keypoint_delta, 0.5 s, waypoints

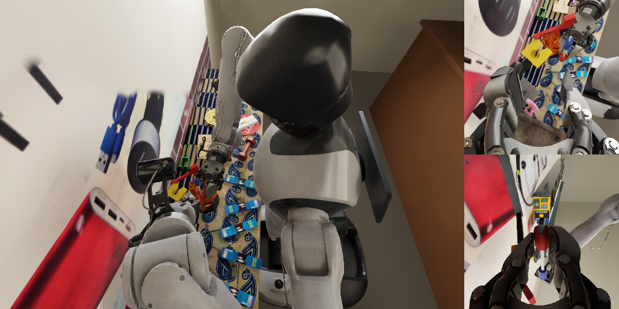R -92 668 314, -30 2 -95, 95 -7 -30, 17. L -127 503 226, -18 68 71, 97 1 24, 43. Camera 1055, 0 82 57, 100 0 0

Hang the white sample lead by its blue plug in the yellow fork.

R471485496517491495485496505 L500500500505500501496500499
